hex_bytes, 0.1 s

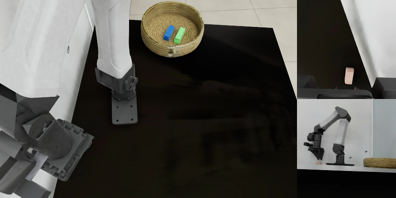R -160 494 141, -3 100 -3, -90 -1 43, 38. Camera 540, 0 89 46, 100 0 0

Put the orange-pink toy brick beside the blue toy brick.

7F88127F78077F065D722
